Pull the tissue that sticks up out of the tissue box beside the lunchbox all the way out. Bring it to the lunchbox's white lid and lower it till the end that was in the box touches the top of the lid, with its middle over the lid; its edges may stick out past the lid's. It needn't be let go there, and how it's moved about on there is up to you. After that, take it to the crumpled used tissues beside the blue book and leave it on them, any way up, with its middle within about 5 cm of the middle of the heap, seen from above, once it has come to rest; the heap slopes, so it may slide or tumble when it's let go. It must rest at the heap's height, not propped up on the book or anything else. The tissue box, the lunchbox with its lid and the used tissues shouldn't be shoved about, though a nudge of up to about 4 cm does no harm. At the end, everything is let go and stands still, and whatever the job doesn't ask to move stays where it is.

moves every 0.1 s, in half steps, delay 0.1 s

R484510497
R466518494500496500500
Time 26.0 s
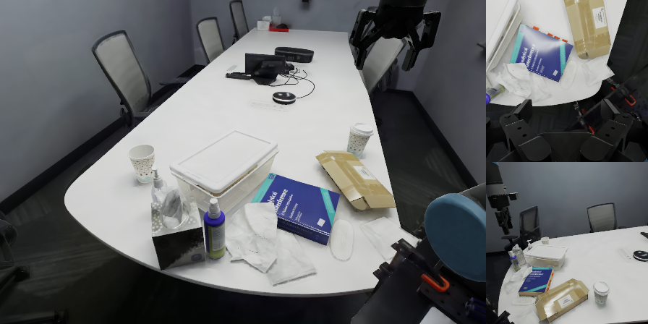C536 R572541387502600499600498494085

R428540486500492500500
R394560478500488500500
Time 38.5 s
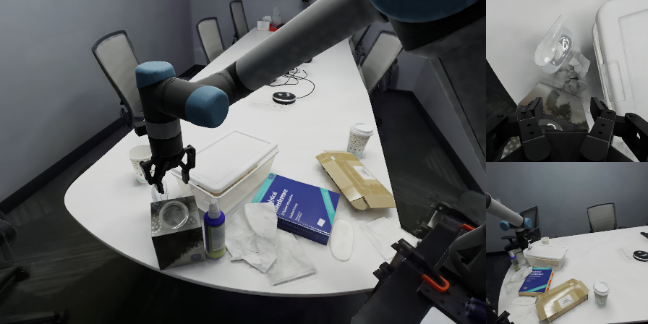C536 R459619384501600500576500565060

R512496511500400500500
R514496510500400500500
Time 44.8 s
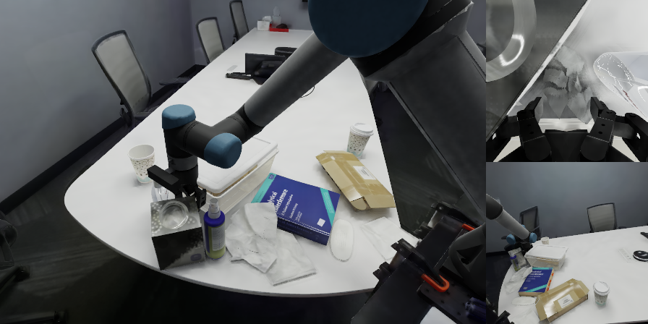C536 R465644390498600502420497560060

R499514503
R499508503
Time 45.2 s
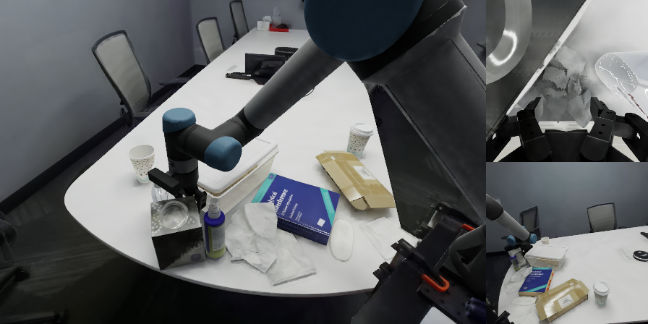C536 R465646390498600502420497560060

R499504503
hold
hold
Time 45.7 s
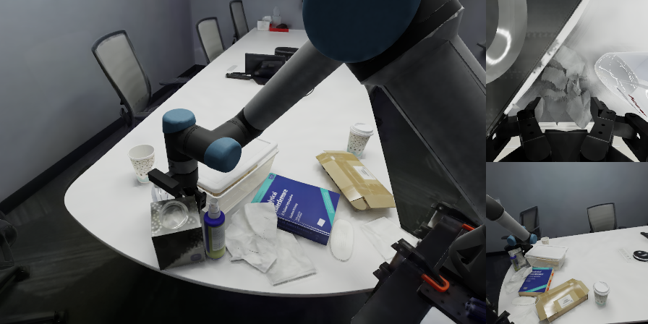C536 R464647390498600502420497560060

hold
R500500500500500500460
R500500500500500500460
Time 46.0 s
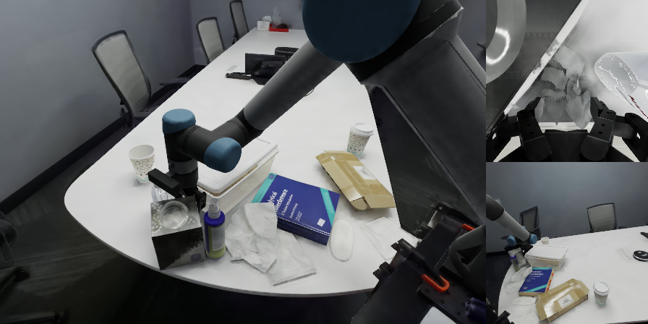C536 R464647390498600502420497560060

R500500500500500500460
hold
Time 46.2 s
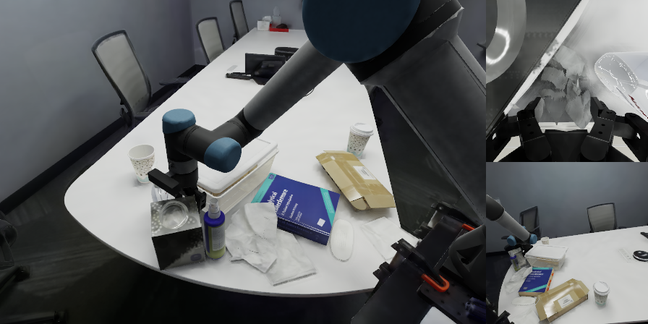C536 R464647390498600502420497560055

R500500500500500500460
R500500500500500500464
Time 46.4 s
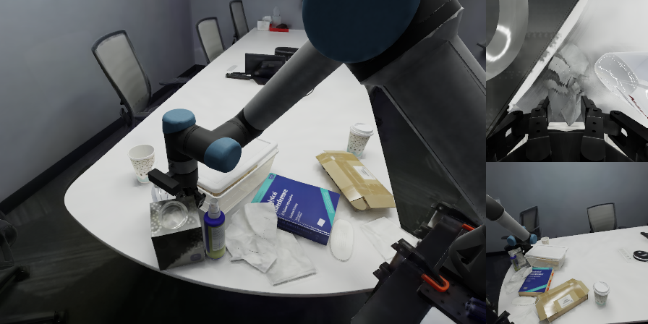C536 R464647390498600502420497560029

R500500500500500500478
R500500500500500500481
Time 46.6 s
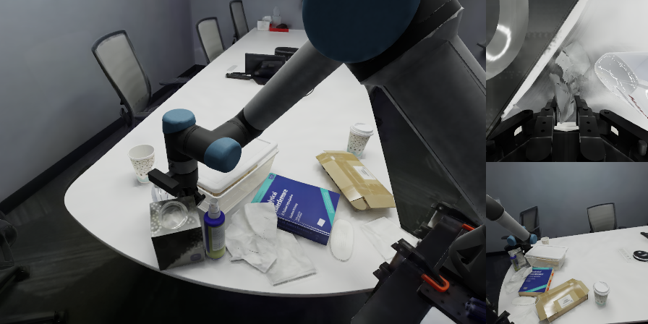C536 R464647390498600502420497560017

R500500500500500500486
R500500500500500500493
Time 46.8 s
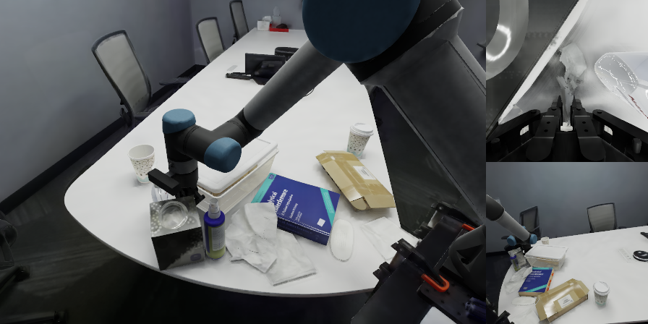C536 R464647390498600502420497560007

R500500500500500500493
R500500500500500500493
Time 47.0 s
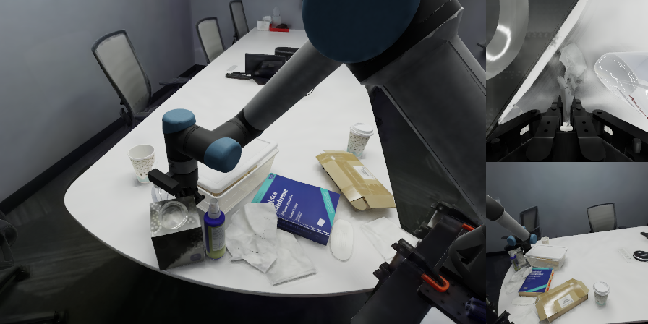C536 R464647390498600502420497560007

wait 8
R500486500
R500472500
R500458500
R500444500
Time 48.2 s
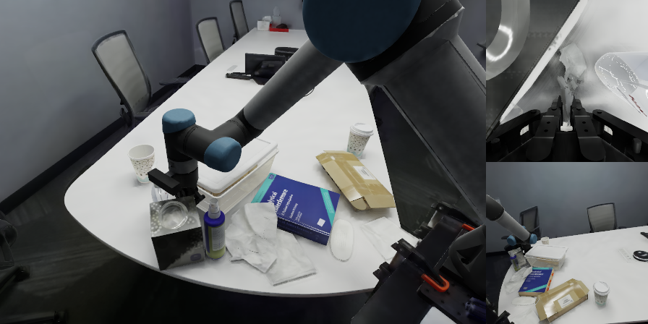C536 R464646390498600502420497560007

R500434500
R500430500
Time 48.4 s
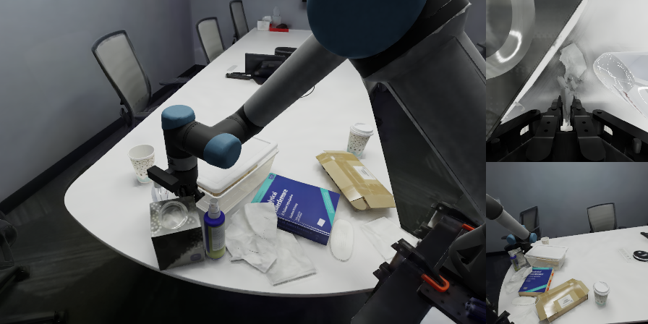C536 R464644390498600502420497560007

R500428500
R500428500
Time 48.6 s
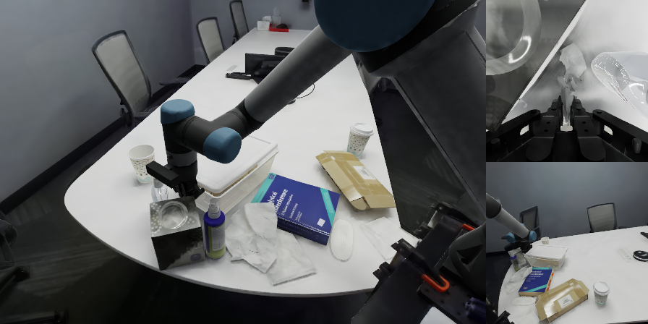C536 R464640390498600502420497560007

R500422500
R500418500
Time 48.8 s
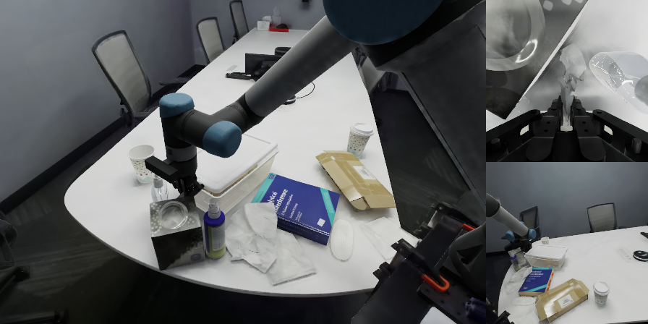C536 R464636390498600502420498560007

R500400500
R500384500
